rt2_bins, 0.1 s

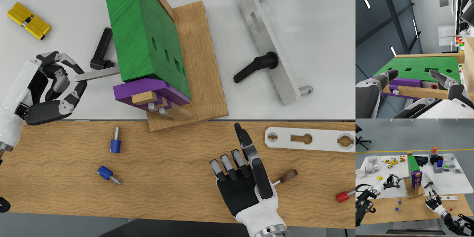R 351 -109 146, 89 32 32, 24 26 -93, 47, tips -3 102 205, -4 169 213, -13 120 143, -34 125 144, -52 130 146. L 403 132 226, 30 -95 -11, 95 30 1, 9, tips 11 120 203, 12 151 207, 20 119 144, 41 125 145, 59 131 146. Camera 317 -162 859, 6 22 -97, 12 -97 -21

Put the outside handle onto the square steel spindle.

0 131 125 123 131 140 121 122 128 128 128 128 128 128 128 128 128 128 128 128 128 128 128 128 128 128 128 128 128 255 128 128 128 128 128 128 128 128 128 128 128 128 128 128 128
